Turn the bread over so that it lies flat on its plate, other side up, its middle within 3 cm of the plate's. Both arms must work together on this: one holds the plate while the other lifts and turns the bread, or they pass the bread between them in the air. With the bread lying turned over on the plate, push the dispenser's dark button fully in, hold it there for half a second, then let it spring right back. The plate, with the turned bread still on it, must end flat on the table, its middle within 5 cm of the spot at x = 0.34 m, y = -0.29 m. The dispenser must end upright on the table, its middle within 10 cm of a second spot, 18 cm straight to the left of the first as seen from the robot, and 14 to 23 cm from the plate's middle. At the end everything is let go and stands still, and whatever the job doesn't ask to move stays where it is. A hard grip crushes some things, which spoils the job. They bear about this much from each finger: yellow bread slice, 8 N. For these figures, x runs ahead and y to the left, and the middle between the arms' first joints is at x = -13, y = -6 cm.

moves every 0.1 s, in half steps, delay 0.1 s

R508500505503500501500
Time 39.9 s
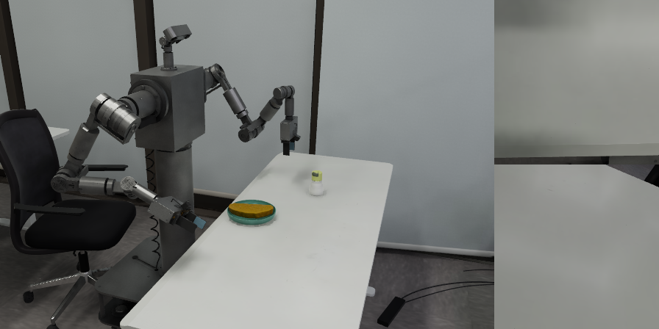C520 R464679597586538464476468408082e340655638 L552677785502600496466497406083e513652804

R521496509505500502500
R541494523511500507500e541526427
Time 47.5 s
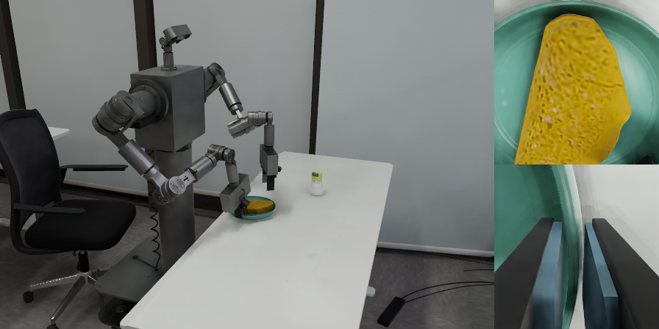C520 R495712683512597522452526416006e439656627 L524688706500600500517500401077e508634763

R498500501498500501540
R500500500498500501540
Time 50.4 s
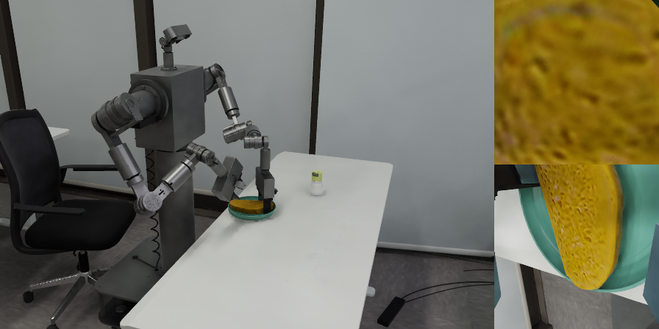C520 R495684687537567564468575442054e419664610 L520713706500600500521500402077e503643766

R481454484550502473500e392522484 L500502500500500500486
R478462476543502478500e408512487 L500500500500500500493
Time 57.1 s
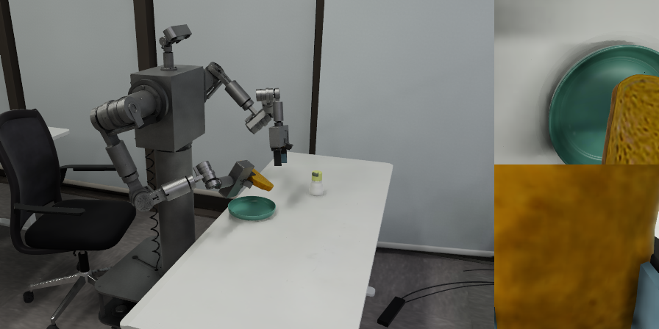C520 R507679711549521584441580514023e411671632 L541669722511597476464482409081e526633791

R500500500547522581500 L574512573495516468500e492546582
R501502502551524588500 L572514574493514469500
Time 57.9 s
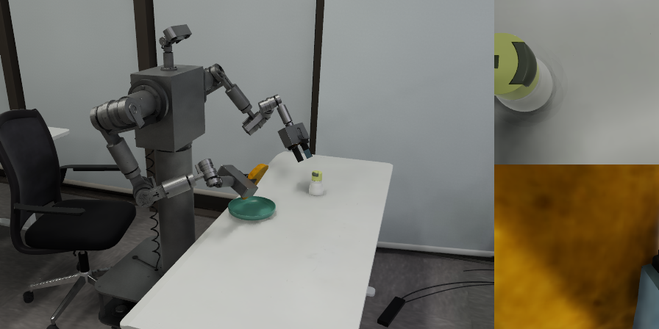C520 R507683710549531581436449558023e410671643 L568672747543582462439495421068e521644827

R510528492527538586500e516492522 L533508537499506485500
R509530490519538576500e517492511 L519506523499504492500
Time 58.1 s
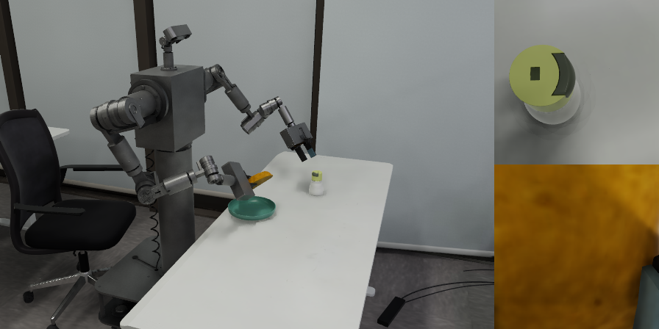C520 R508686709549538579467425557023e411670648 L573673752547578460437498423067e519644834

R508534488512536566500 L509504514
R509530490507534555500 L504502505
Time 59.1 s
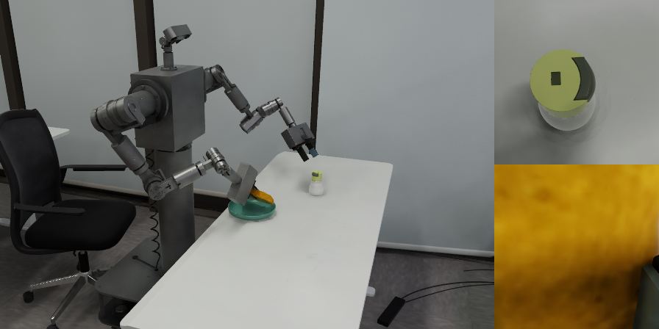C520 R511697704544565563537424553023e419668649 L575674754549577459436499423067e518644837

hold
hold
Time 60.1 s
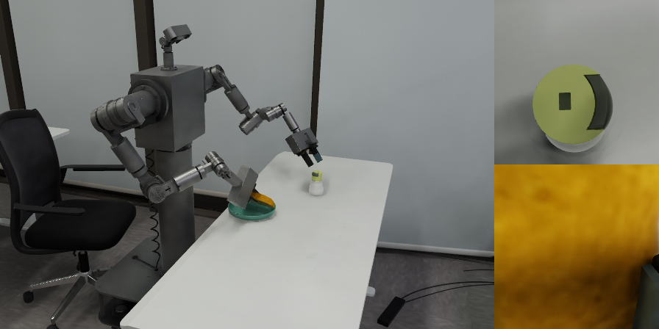C520 R512701704545565562537424553023e420668642 L581680752550576460438500422067e517646834

R500518500e507498466 L520536491500496500500
R500514496498500501527 L511528496
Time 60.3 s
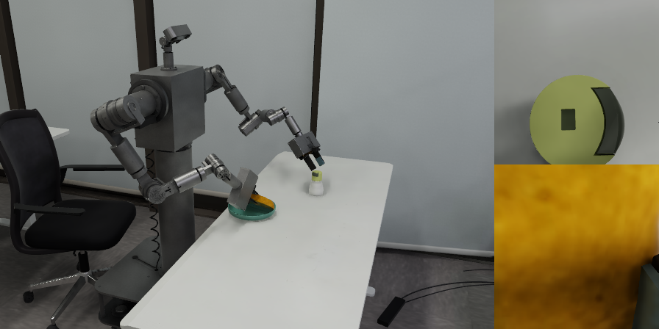C520 R511703705544564562537423553023e420668640 L583684751551576461439500421067e517647832

R499508498500500500527 L503522497
R499504498500500500514 L501516497
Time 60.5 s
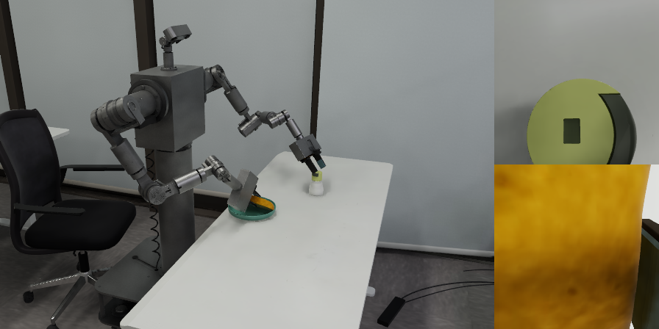C520 R512704704544564562537424553049e420668639 L584687750552576461439500420067e516648831

R497504497e508496469 L499510498
R493504492e504498460 L500506500
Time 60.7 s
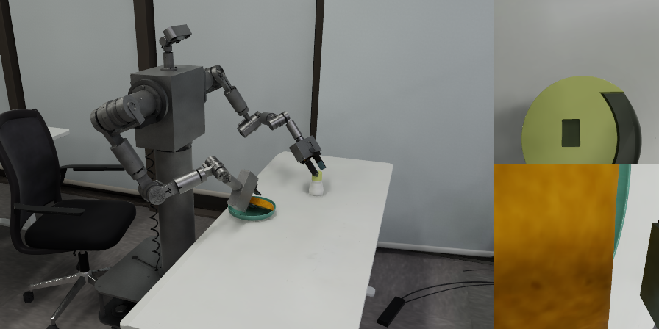C520 R511705704544565562537424553049e421668636 L584688750552576461439500420067e515649831

R489506483
R488506479
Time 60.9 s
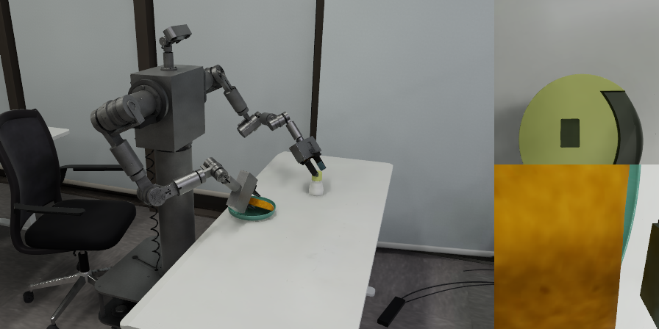C520 R511705703544565562537424553049e421668634 L584689750551576461439500420067e515649831

R485508476
R481502473
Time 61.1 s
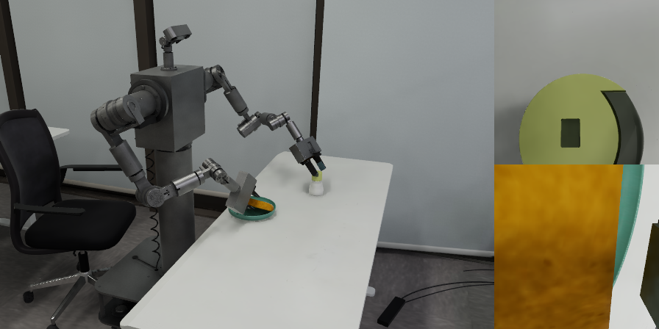C520 R509705700544565562537424553049e419668631 L584689750551576461439500420067e515649831

R479496472
R478486470497500503500
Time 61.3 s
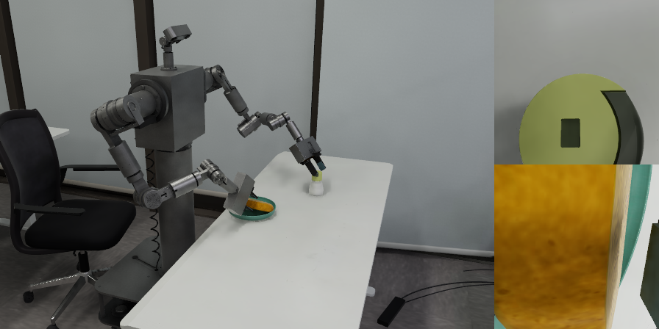C520 R507705697544565562537424553049e417669629 L584689750551576461439500420067e515649831

R476478468493500505500e496498472
R475472467483500511500
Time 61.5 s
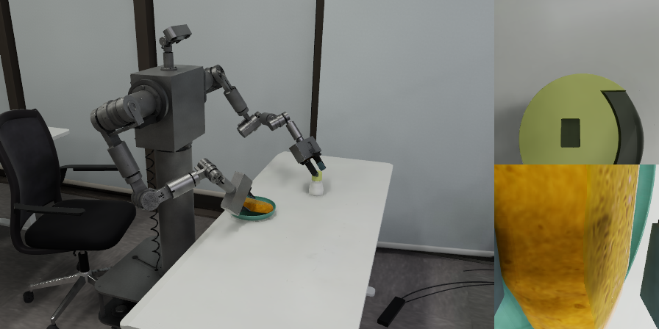C520 R504703695543566561538425554049e416669627 L584689750551576461439500420067e515649831

R470470464475500518500
R474470471467500521490
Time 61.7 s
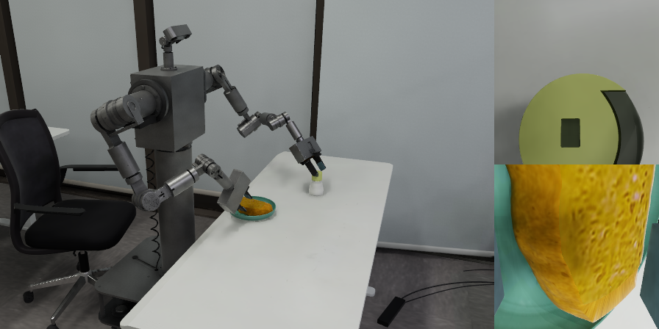C520 R501701691539574555543433560049e419668625 L584689750551576461439500420067e515649831

R476476477462500525490
R480476482462500525500 L498500501500500500469
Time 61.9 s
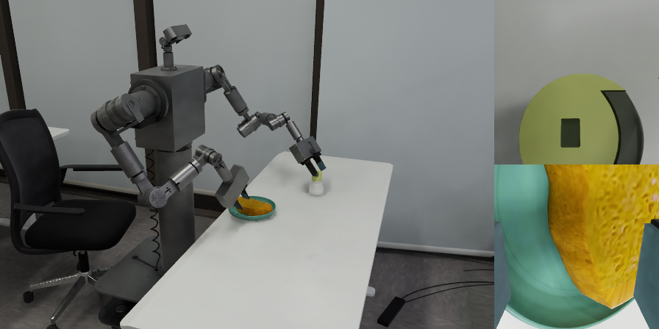C520 R497698687529586542550449570041e428664627 L584689750551576461439500420067e515649831

R481478484464498524500 L500500500500500500469
R488482490473498519500 L500500500500500500483
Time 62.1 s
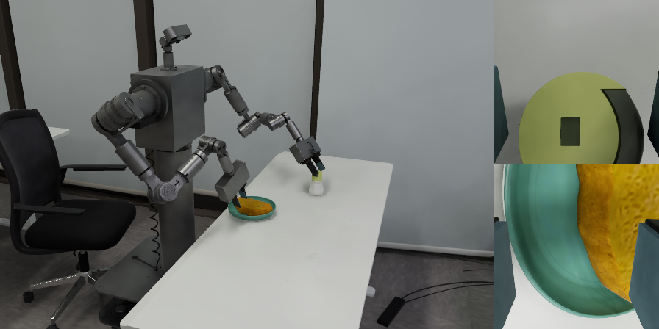C520 R495696685523592532553460575041e434661630 L584689750551576461439500420048e515649831

R491488493480500514500 L500498500500500500494
R494494496489500506500e529476492 L500500500500500500494
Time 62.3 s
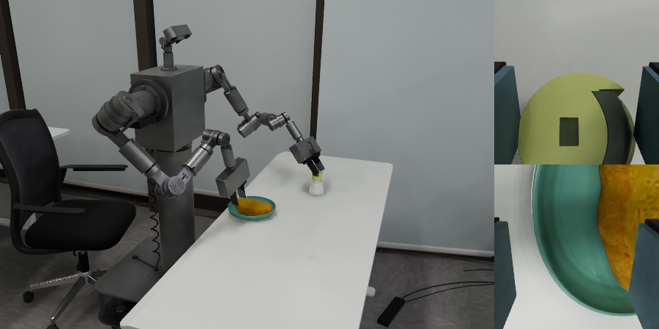C520 R494695684517596523555471578040e439657632 L584689750552576461439500420042e515649831

Re519482476 L500500500500500500495
R502500495 L500500500500500500505
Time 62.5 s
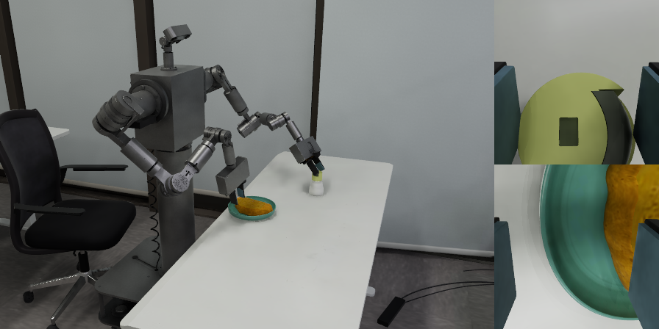C520 R493694684515597521555474579040e442655632 L584689750552576461439500420042e515649831

hold
hold
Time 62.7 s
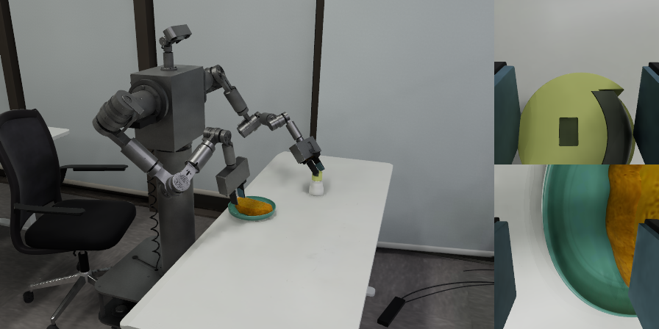C520 R493694684515597521555475579040e443654631 L584689750552576461439500420042e515649831

hold
R499506498
R499512498
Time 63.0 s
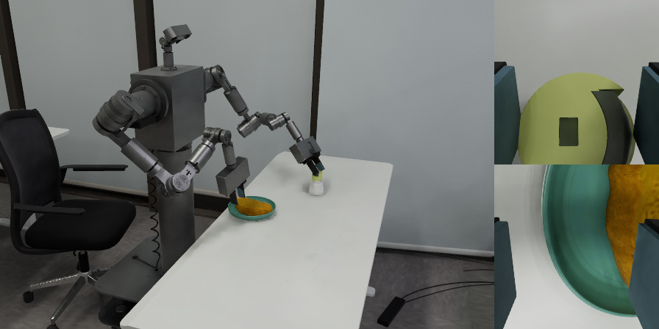C520 R494694684515597521555474579040e443654630 L584689750552576461439500420042e515649831

R499522498
R499530498e496500484
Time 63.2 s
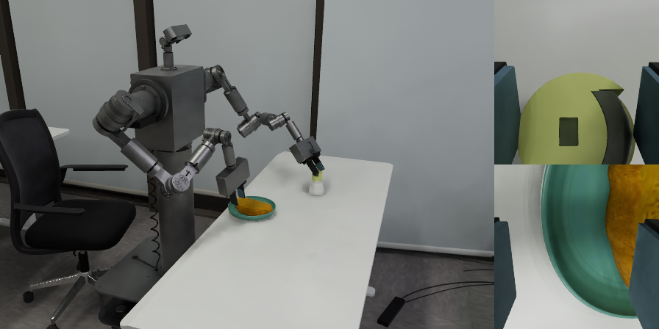C520 R494695684515597521555474579040e442654630 L584689750552576461439500420042e515649831

R499538496e495502481 L500500500500500500518
R500542494 L500500500500500500518
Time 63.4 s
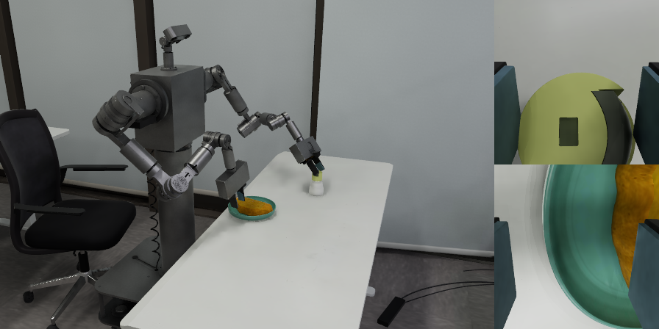C520 R493699684515597521555474579040e441655629 L584689750552576461439500420046e515649831

R500540496 L500500500500500500509
R499542498
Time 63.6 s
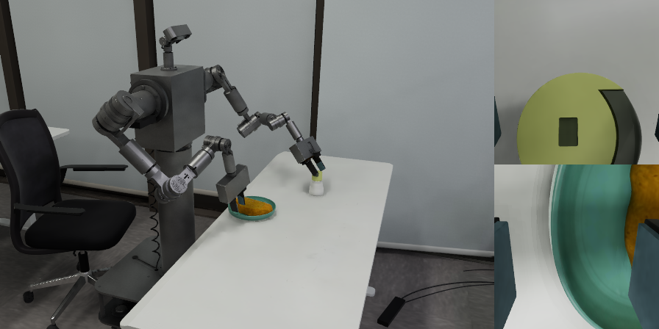C520 R494703683515597521555474579040e440656627 L584689750552576461439500420059e515649831

R501538502 L500506500
R501534502 L500514500
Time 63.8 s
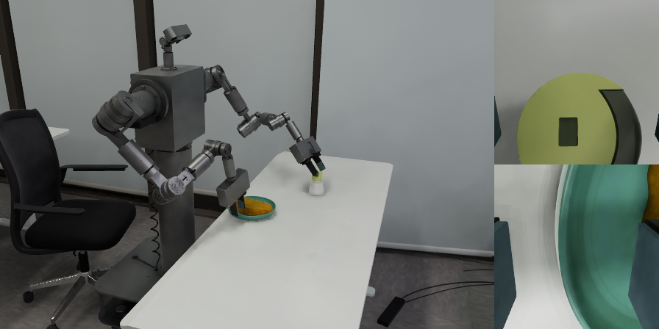C520 R494707683515597521555474579040e439657627 L584689750552576461439500420059e515649831

R501526502 L498526501
R501520502 L498534501
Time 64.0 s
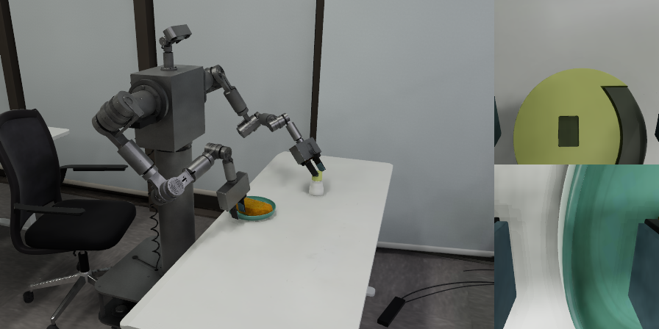C520 R494711684515597521555474579040e438658628 L584691750552576461439500420059e514650831

R503510501501500502460e510492492 L498528501499500503500
R503504501501500502460e511490490 L498520501
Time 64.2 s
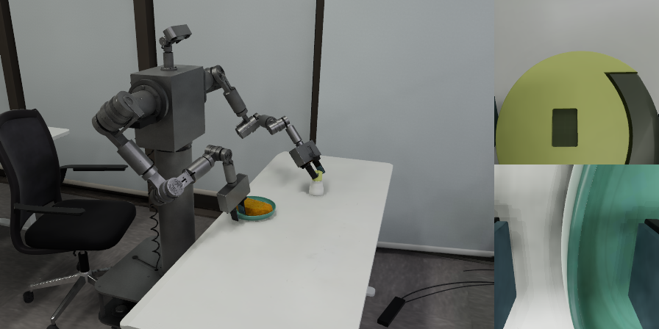C520 R493713685514597521555474579025e438657627 L584695750551576461439500420059e513651831

R503500497498500501475 L500510500500500500479
R500500500500500500494 L500504500500500500479
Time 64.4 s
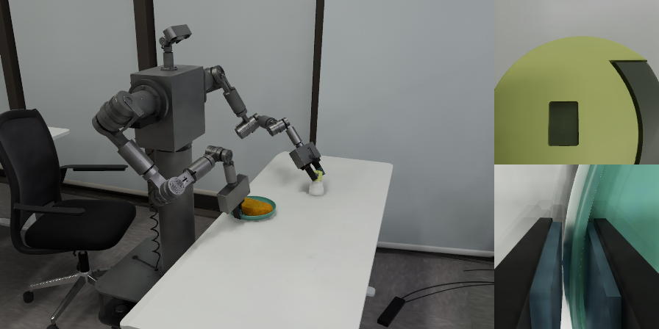C520 R494713684514597521555474579007e439657627 L584696750551576461439499420054e513651831

R500500500500500500494 L500502500500500500490
R499500498500500500494 L500500500500500500493
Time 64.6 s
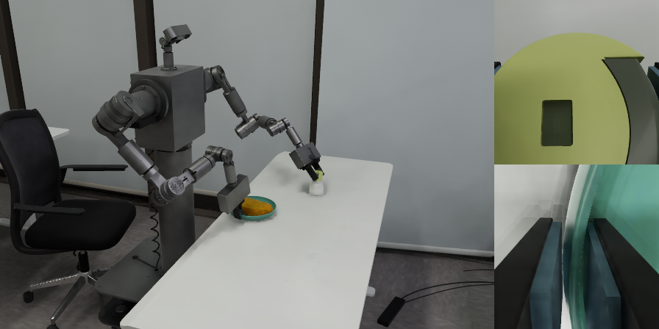C520 R494713684514597521555475579007e439657627 L584696750551576461439499420046e513652831

L500500500500500500493
L500500500500500500493
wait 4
R500496500 L500496500
R500490500 L500492500
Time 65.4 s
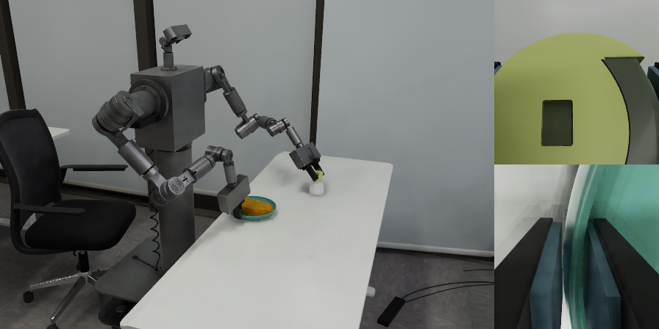C520 R494713684514597521555475579007e439657627 L584696750551576461439500421046e513652831

R501480491 L495484493
R502474482 L491476486500502500490
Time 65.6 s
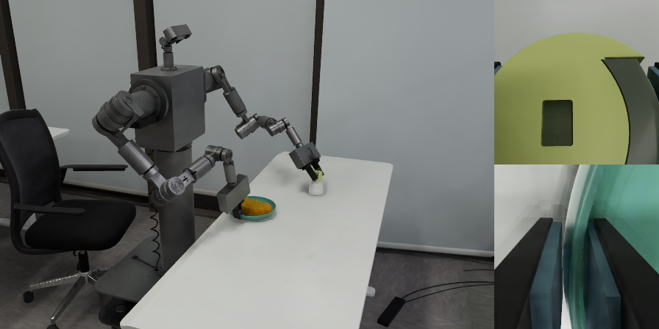C520 R493712683514597521555475580007e439656626 L583695750551577461439500421046e513651831

R505474462 L483476470500506500490
R508476446 L474478458500508500490
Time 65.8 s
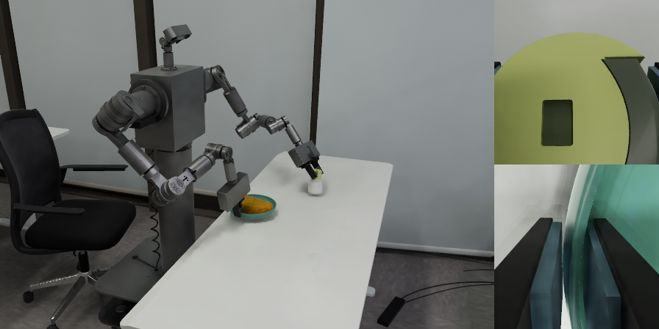C520 R494709681514597521555475579007e439656624 L582693748550577461438500421046e514651830

R508486424 L463486441500512500490
R510494411 L457492429499512498490
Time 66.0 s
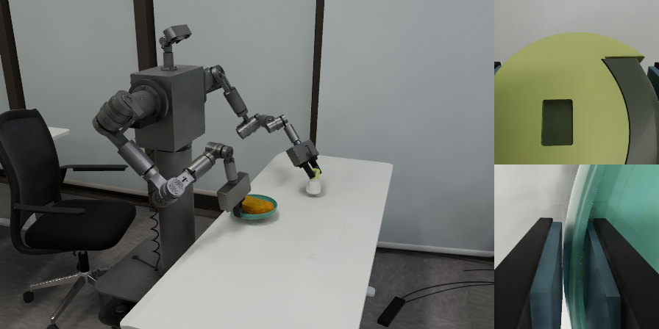C520 R494707674514597521555475579007e439655619 L579691743549577459436500423046e514651827

R510498394 L445498416497514499490
R512500387 L438498408498516501490
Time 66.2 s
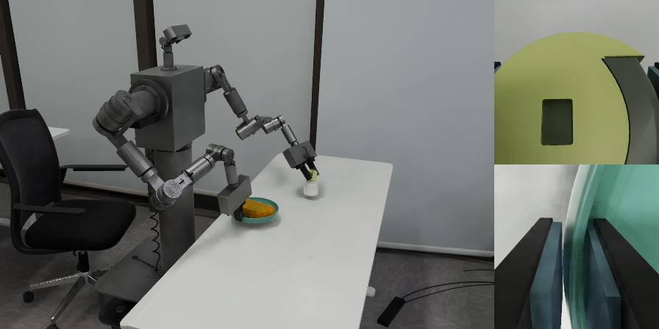C520 R495707664514597521555475580007e437654613 L574691735547577457432500427046e514652822

R511500381e470496443 L434500401500518500490e478524418
R512500376e471496449 L433498393500518500490e469526409
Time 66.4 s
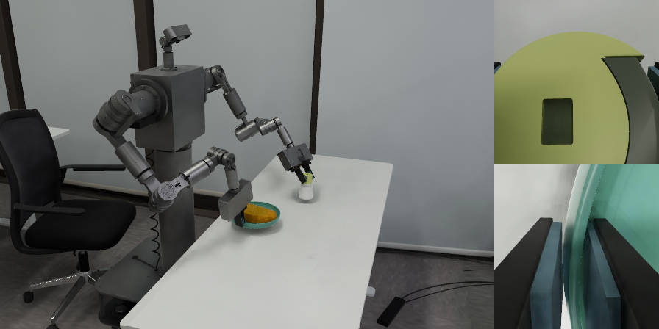C520 R497706652514597521555475580007e435653606 L568690725544577453428500431046e513654815

R510500381 L427498388499518503490
R510500383 L427496388498518501490
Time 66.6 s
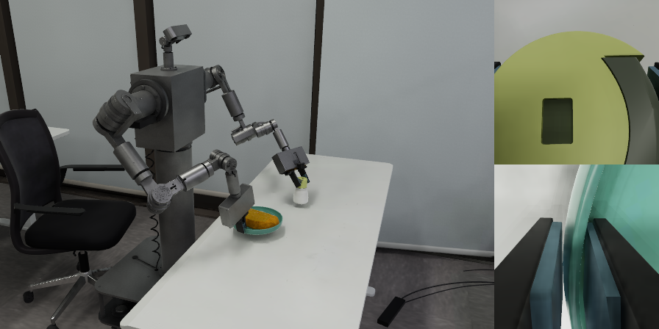C520 R498707640514597521555475580007e432652601 L560691714541577451424499436046e510656806

R510500394 L428498392500518500490e463508411
R509502403 L429498394500518500490e456506410
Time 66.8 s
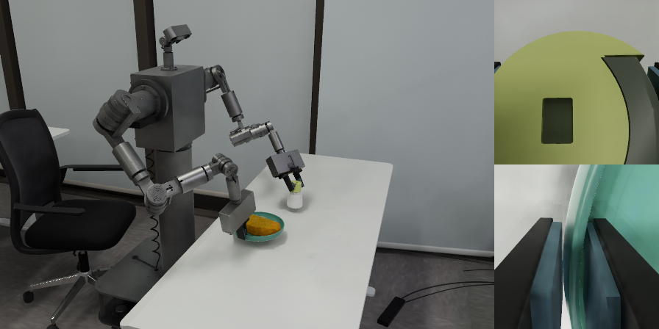C520 R499707625513597521555475580007e430650594 L551691700537577448418500443046e507657795

R507510421 L433496399498518501490
R506514436e491498488 L438498406500516500490
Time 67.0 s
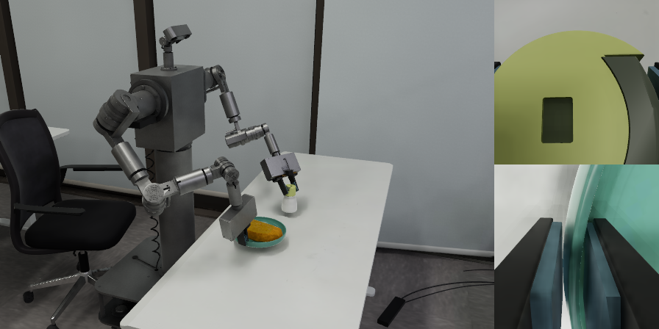C520 R499707618514597521555475580007e429649592 L545691692534577446416499446046e504657788

R504518458e493506498 L447500419500514500490
R502522478 L452502428498512501490
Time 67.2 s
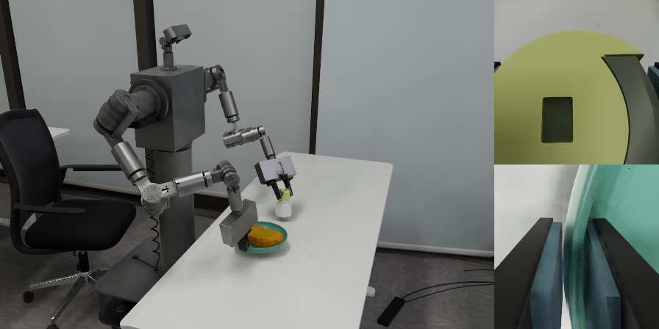C520 R500709612514597520555475579007e428648590 L539691682531577444413499451046e502655781

R501520491 L465510445500510500490e473492457
R499518498 L470512453500508500490e474494465
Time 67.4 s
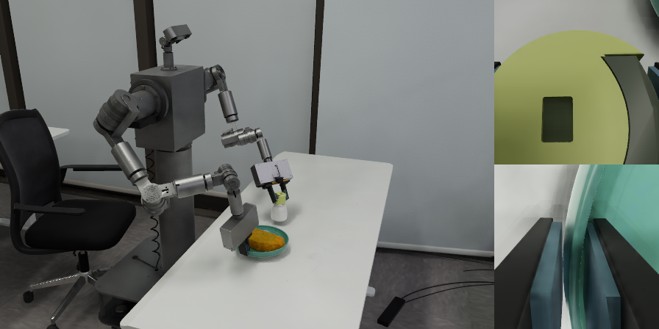C520 R500711609514597520556475579007e428648591 L534692674528577442410500456046e499653775

R500510500 L481516471
R500506500 L491518486
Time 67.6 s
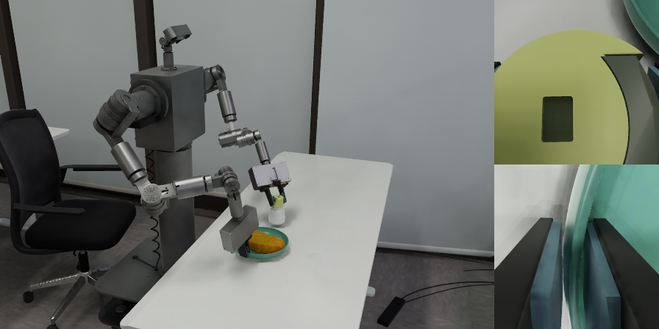C520 R500713609514597521556475579007e428649591 L532693671527577442410500457046e498653773

L496516495
L497512499
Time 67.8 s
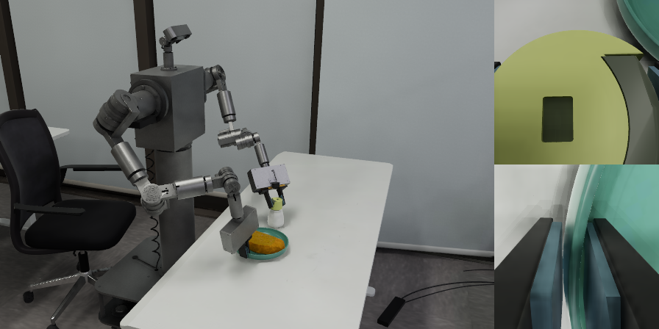C520 R500713610514597521556475579007e428649591 L532695670527577442409500458046e497653772

L500506500
L500504500
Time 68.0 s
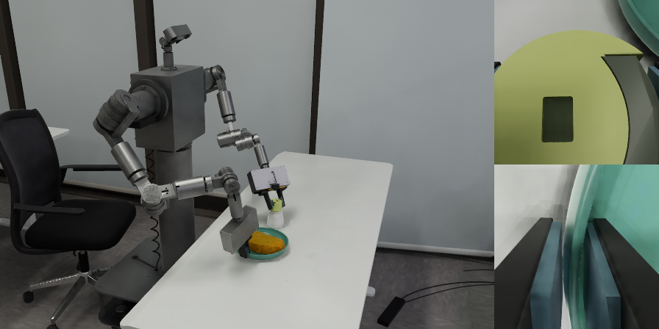C520 R500713610514597521556475579007e428649591 L532696670527577442409499458046e496653772

hold
hold
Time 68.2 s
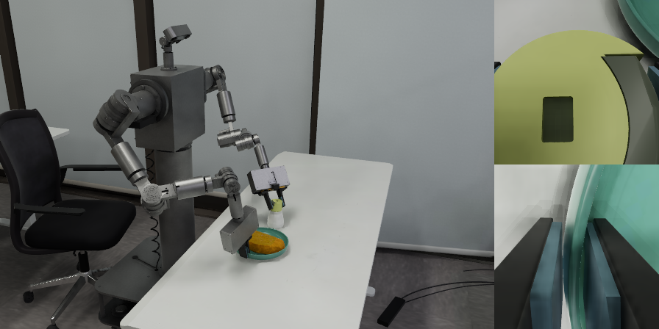C520 R500713610514597521556475579007e428649591 L532696670527577442409499458046e496653772

hold
hold
R500500500499500498526 L500500500500502500525
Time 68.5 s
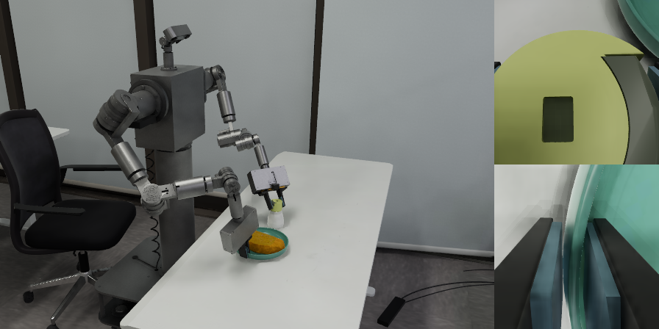C520 R500713610514597521556475579007e428649591 L532696670527577442409500458046e496653772

R500500500499502498526 L500500500500502500525
R498500501500502500516 L500500500500500500515
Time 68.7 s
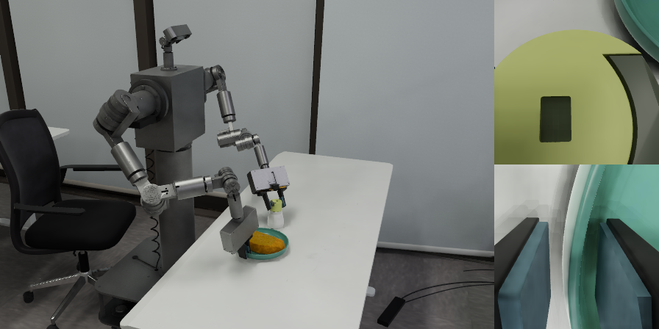C520 R500713610515597521556475579031e427649591 L531696670526577441409499458069e496653772

hold
hold
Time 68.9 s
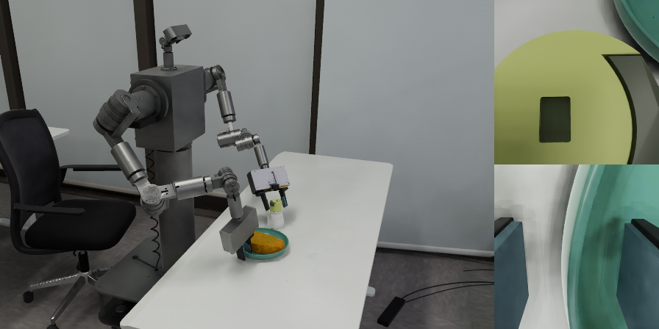C520 R500713610515597521556475579032e427649591 L531696670526577441409499458069e496653772

hold
R499488498 L500488504
R496478495 L496476508
R494458489 L493458515
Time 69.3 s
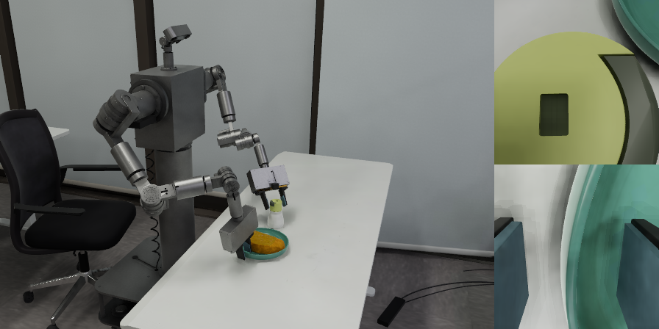C520 R500712610515597521556475579032e427649591 L531694670526577441409499458069e497653773

R493440486 L489442521
R493434486 L489434523
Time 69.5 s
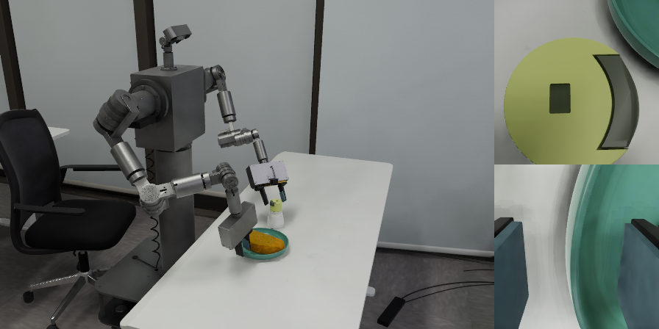C520 R499705608514597521556475579032e427647588 L530688673526577442409499458069e498653773

R493434486 L489434523
R495452487 L493450515
